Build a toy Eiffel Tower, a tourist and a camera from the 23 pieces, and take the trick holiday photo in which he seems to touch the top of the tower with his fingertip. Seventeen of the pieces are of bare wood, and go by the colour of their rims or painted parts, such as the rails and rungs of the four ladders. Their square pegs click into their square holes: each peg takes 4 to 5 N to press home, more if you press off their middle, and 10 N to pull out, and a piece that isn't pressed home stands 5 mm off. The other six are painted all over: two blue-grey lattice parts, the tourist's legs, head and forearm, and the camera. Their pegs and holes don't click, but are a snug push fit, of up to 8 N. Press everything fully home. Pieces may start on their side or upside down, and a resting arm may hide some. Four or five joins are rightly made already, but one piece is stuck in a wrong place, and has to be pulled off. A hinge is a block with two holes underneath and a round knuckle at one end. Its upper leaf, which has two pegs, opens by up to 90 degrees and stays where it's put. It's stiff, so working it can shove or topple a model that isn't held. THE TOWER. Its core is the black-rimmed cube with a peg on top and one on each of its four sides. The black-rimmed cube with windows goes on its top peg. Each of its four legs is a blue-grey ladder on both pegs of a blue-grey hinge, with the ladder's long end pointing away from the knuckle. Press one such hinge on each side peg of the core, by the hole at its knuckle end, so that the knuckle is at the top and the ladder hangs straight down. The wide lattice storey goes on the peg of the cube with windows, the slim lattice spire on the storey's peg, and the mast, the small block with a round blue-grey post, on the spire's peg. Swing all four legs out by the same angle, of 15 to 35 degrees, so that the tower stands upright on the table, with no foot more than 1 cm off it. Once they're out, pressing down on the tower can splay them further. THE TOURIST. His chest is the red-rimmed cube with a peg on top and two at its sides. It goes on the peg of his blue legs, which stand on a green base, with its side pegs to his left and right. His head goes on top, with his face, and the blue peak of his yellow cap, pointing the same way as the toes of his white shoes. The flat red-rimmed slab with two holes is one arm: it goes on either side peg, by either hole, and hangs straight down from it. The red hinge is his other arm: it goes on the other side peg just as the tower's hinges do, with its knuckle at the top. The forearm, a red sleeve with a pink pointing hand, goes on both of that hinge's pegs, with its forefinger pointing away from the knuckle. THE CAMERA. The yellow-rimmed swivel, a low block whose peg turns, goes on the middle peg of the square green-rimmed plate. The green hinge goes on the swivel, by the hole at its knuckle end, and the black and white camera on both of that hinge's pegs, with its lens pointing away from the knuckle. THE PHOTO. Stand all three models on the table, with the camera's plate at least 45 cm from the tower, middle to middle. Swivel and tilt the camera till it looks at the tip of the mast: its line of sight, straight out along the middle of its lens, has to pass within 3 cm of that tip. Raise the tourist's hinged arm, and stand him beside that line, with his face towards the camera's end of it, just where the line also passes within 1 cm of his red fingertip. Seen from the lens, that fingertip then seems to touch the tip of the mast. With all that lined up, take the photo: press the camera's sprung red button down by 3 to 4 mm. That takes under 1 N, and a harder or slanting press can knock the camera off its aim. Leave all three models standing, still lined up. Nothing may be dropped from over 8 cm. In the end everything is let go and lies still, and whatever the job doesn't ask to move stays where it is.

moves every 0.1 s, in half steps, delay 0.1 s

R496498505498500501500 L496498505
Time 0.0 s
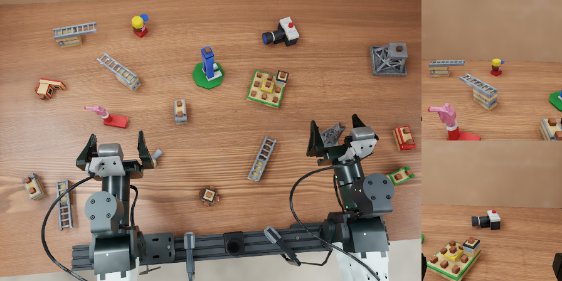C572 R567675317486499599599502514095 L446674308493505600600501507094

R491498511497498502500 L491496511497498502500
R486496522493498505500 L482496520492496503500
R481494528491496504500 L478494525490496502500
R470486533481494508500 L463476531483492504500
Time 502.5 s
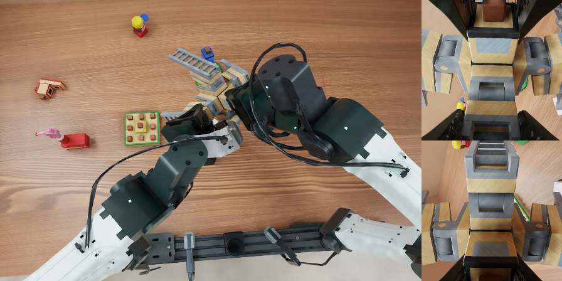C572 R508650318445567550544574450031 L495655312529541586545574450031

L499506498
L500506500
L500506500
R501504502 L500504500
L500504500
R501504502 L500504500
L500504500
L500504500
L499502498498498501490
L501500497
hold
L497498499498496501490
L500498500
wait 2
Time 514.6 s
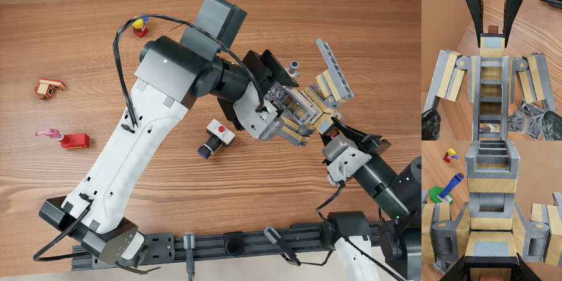C572 R553648303450523584553431550031 L530633308580560497447568449068

R495496496
R494496495
R494496495
R494496495
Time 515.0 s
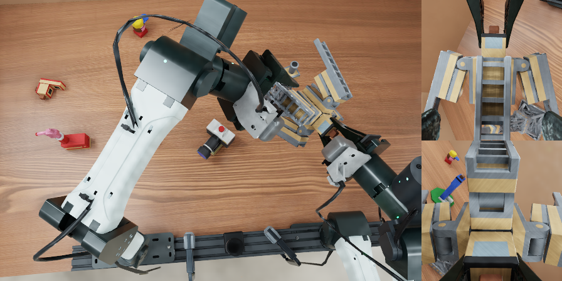C572 R553648303450523584553432550031 L530633308580560497447568449068

R492496496
R492496496
R492496496
R495498496
R495496496
R492496496
R492496496 L509508499
R492496496 L520516498
R495496496 L528524498
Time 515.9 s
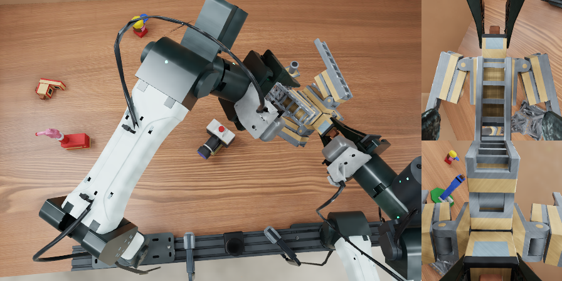C572 R553648303450523584553432550031 L532633308580559497447569450068

R495496496 L526528502
R494496495 L513522505
R492496496 L510522508499496506500
R492496496 L511522509501496504500
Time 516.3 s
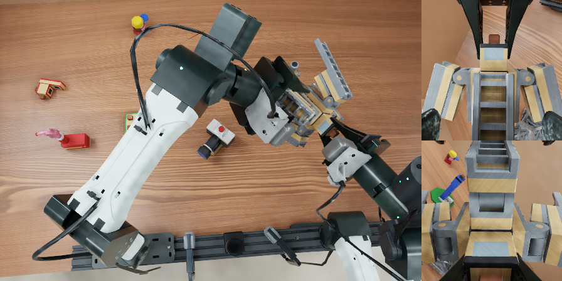C572 R553648303450523584553432550031 L536636307581559495447569451068

R494496495 L512524511499496506500
R495496496 L510524510499496506500
R494496495 L509524513499496506500
R492496496 L509528513497496507500
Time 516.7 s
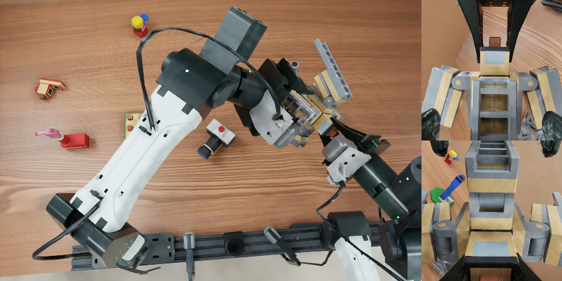C572 R553648303450523584553432550031 L537637307581558495447569451068

R492496496 L507526514497496507500
R494496495 L508522512499496506500
R495496496 L508518512501496504500
R494496495 L505518511501496504500
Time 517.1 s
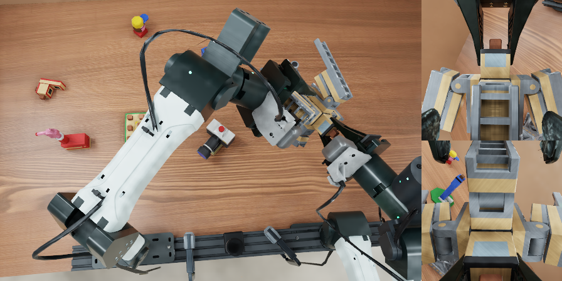C572 R553648303450523584553432550031 L539638306581558495447570451068

R492496496 L502516513499494506500
R492496496 L501516512499494506500
R492496496 L501514512501496504500
R495496496 L501514512501496504500
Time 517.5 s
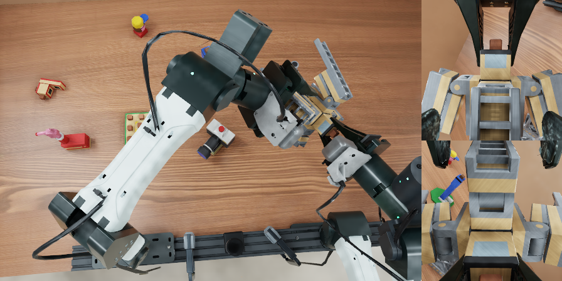C572 R553648303450523584553432550031 L539638306581558495448569451068

R495496496 L498514511501496504500
R494496495 L500512510502496506500
R492496496 L500512510501496504500
R492496496 L500510510501496504500
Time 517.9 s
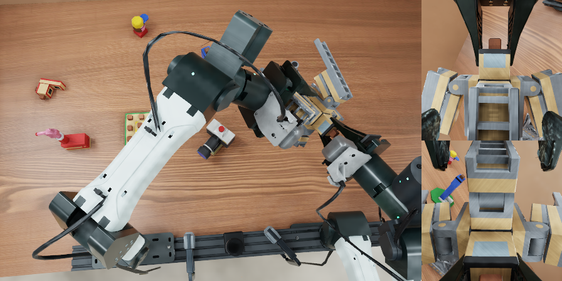C572 R553648303450523584553432550031 L539639307581558496448569450068

R494496495 L498510511501496504500
R495496496 L498510511501496504500
R492496496 L498510511501496504500
R492496496 L498510511501496504500
R495496496 L498510511501496504500
R495496496 L500510510
R492496496 L498508508
R492496496 L500508507
R494496495 L501506504
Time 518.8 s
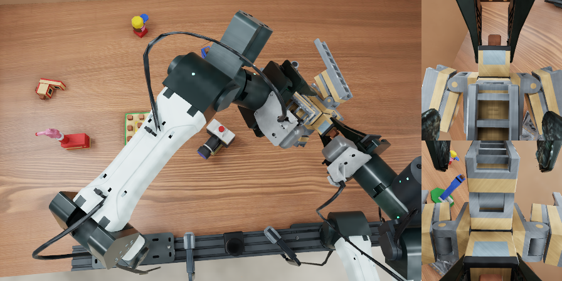C572 R553648303450523584553432550031 L539639307581559497447569450068

R495496496 L501506504
R495496496 L501506504
R492496496 L501506504
R492496496 L501506504
R494496495 L501506504
R495496496 L502506503
R495496496 L502504503
R494496495
R492496496
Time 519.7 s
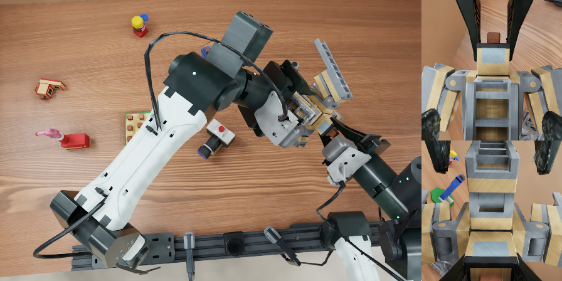C572 R553648303450523584553432550031 L539640308580560497447568450068

R492496496
R494496495
R495496496
R495496496
R494496495 L500496500502500499460
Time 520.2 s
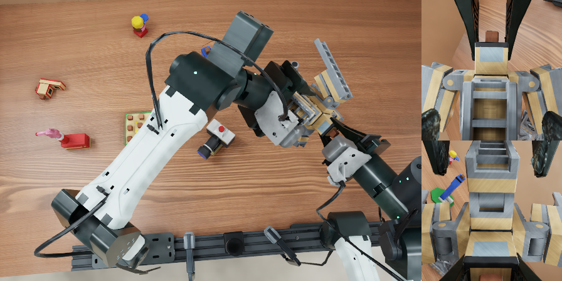C572 R553648303450523584553432550031 L539641308580560497447568449068

R492496496 L500496500502500499460
R492496496 L500496500502500499469
R495496496 L500496500502500499485
R495496496 L500496500502500499486
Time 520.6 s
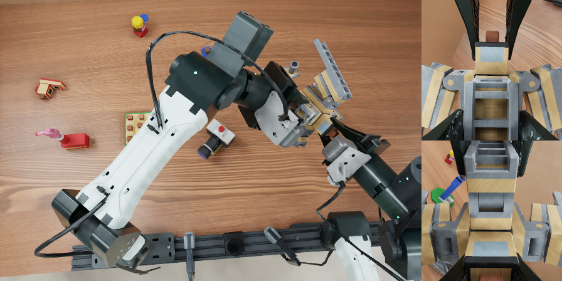C572 R553648303450523584553432550031 L539641308580560497447568450031

R492496496 L500496500502500499486
R492496496 L500496500
R495496496 L500496500
R495496496
R495496496
R495496496
R495496496
R492496496
R492496496
R495496496
R495496496
R492496496
R492496496
R495496496
R495496496
R495496496 L499498498504496502490
R494496495 L499498498505494504490
R492496496 L497498499506492505490
R491496494499494503490 L496500498503492505490
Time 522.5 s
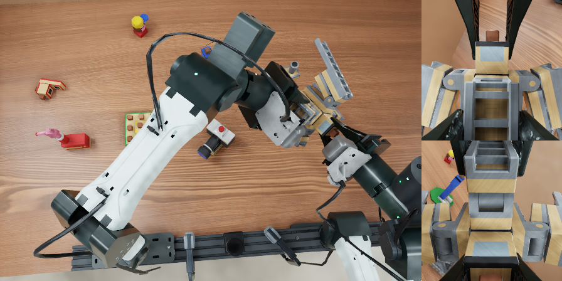C572 R553648303451523584553431550031 L539640308579561499447568450031

R492498496 L497500499502494503490
R494498495
R492498496 L497502499
R491498494499494503490 L497502499
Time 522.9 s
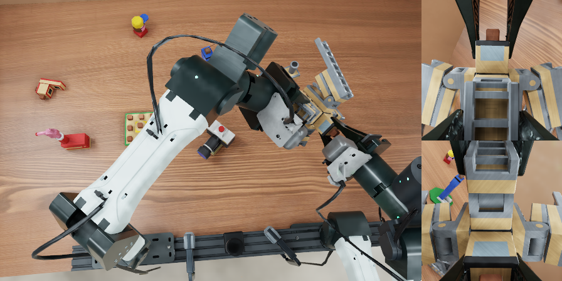C572 R553648303451522584553431549031 L539640308579562501447568450031

R491498494499494503490 L496502498
R491498494 L496502498
R494500495 L496502498
R494500495 L496504498
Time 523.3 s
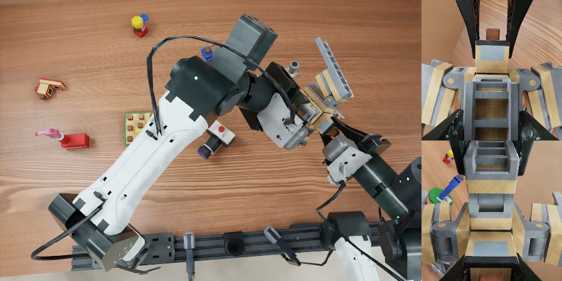C572 R553648303451522584553431549031 L539640308579562502447569450031

R491500494498494504490 L496504498
R491500494498494504490 L496504498
R491500494498494504490 L498504497
R491500494498494504490 L498504497
R491500494498494504490 L498504497
R496500498498498501490 L499502498
R500500500500500500490 L500500500
L500500500500500500538
L500500500500500500538
L499500498498500501522
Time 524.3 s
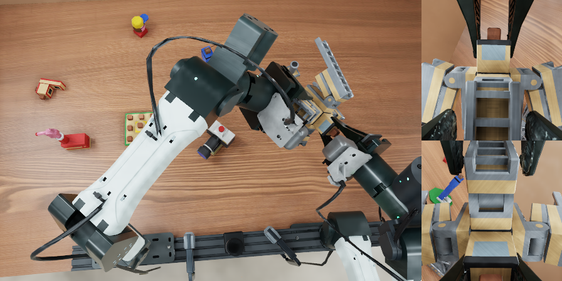C572 R553648303451522584553431549031 L539640308579562503448569450067

L498502497
L498502497
L499502496
L488486496499502498500
L477472499501504494500
L462458497501504494500
L453444496503506493500
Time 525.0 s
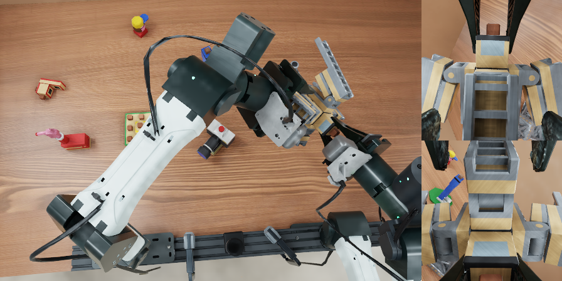C572 R553648303451522584553431549031 L535638309578563504448568448067

L456442489505508494500
L460446488507510493500
R507502503499502498490 L479474490504510495500
R513504505497502495490 L495498493502508499500
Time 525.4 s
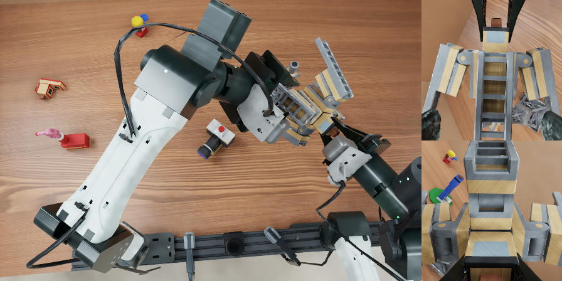C572 R554648303452523585554431549031 L529632309579562505449569449067

R522506507494502495490 L503506493498506501500
R523500506495498493490 L503508493497506499500
R535484508497496492490 L504508495497506499500
R543470509496496491490 L503508493498506501500
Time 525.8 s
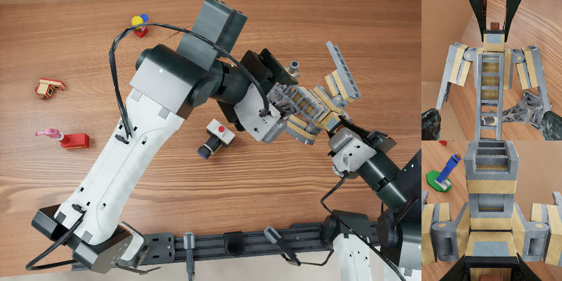C572 R561654306460532585558436551031 L529631309579561505449570450067

R549460517496494488490 L503508493497506502500
R550462524494492485490 L501508494498506501500
R542464522497492485490 L502508496498506501500
R545470527495494482490 L502508496498506501500
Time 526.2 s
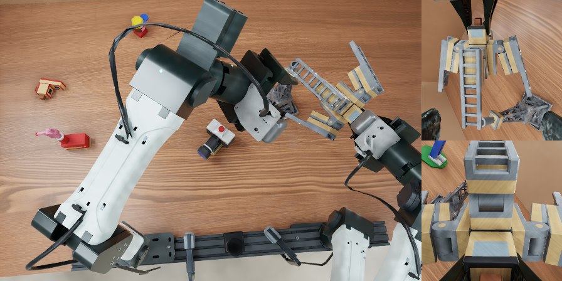C572 R573653310466545582559442556031 L529632309579562505449570449067

R552474530489498481490 L502508496497506499500
R541474525493500483490 L502508496496506501500
R548486527486504480490 L503508493496506501500
R555496530479506480490 L503508493497506499500
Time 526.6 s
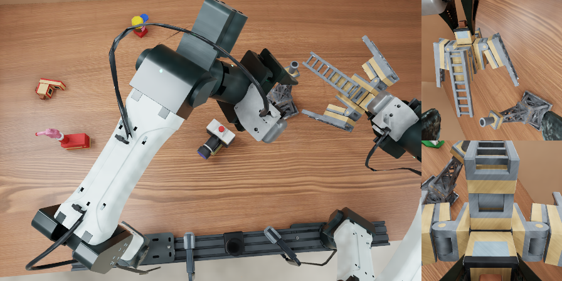C572 R581654315469556577557446562031 L529632309579562505449570449067

R563496539475508478490 L503508493497506499500
R567504541470510477490 L503508493498506501500
R562510540466510480490 L503508493497506502500
R559510539466510480490 L503508493497506502500
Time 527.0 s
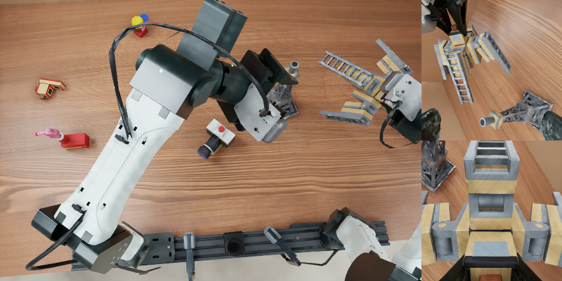C572 R592657322478572565557455569031 L529632309579561505449570450067

R555514537466508480490 L502508496497506499500
R551518535465508481490 L502506496
R546522534463508482490 L502508496498506501500
R544526532463508482490 L504508495498506501500
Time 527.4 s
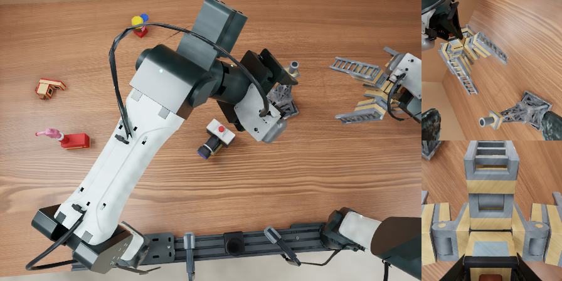C572 R600663328486587548556467576031 L529632309579562505449569449067

R538530530461508483490 L504506495497506499500
R533532526461508483490 L502508496497506499500
R524534525461506486490 L502508496498506501500
R520536522461506486490 L504508495498506501500
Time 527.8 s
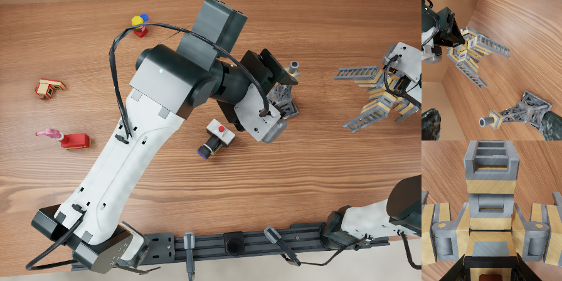C572 R605671332492596526556483581031 L529632309579562505449570449067

R504538519462506487490 L504508495497506499500
R490536514468504488490 L502508496497506499500
R487524509476504490490 L502508496497506499500
R492516506487504492490 L503508493498506501500
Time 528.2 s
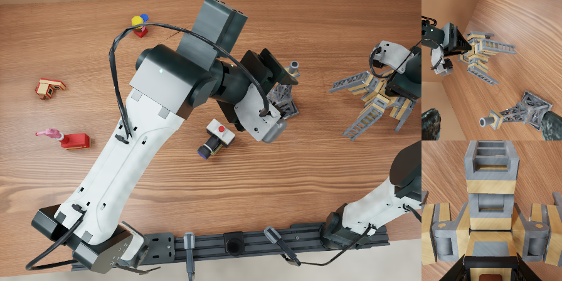C572 R604680335496600505557498582031 L529632309579562505449570449067

R498514501493502493490 L503508493497506499500
R499514498495502496490 L504508495497506499500
R498520497495500496490 L501508494498506501500
R494524492492500498490 L503508493497506502500
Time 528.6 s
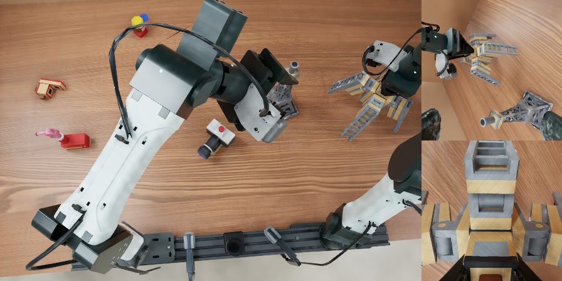C572 R604681336498600505558497581031 L529631309579561505449570450067

R493520490492498498490 L503508493497506502500
R494518492493498497490 L501508494496506501500
R495520493494498499490 L502506496
R496520491494498499490 L502506496497506499500
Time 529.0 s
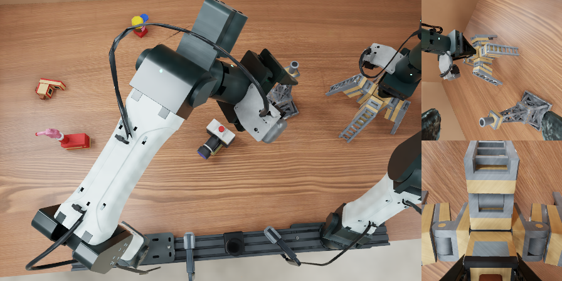C572 R604684336498600505558498581031 L529632309579562505449569449067

R496514491494498499490 L504506495497506499500
R496508491494498499490 L504508495498506501500
R496502491 L504508495497506499500
R497502492 L504508495498506501500
